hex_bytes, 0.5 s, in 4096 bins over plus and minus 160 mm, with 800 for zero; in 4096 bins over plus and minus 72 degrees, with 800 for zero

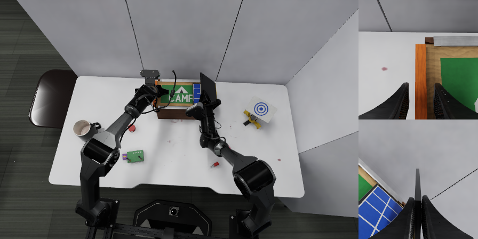R 107 783 437, -5 7 100, 69 -72 8, 6. L -116 831 487, 2 82 58, 100 0 -3, 25. Camera 996, 0 93 38, 100 0 0

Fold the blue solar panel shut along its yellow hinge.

79F6357ED82580B572FFF800800800800800800BCE
